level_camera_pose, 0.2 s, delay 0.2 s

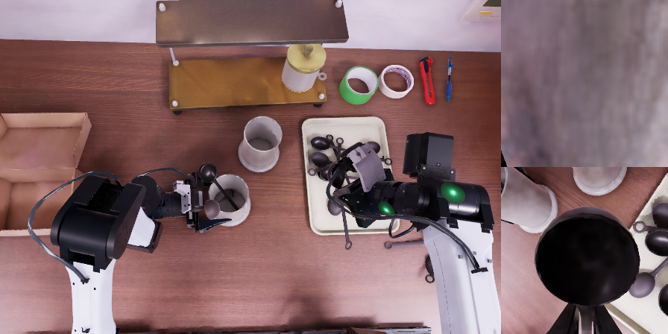R 210 661 148, -44 86 25, 79 25 56, 12. L -15 813 163, 99 4 9, 9 0 -100, 84. Camera 864, 5 96 29, 100 -5 0
R552665287456586525579525556012 L496703291599504509509500400084

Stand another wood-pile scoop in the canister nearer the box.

R538661287441577524564526573000 L496703291599504509509500400070
